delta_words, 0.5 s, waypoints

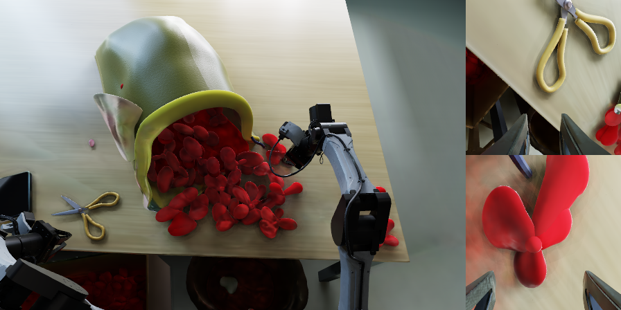R 206 859 477, -31 91 26, 60 -2 80, 69. L -457 816 181, 27 90 34, 53 -43 73, 27. Camera 916, 1 88 48, 100 -1 0

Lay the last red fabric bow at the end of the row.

R left 5 down 32 near 5 tipnear 3 cw 1 tipright 1 close 12 L right 0 tipaway 0 close 1
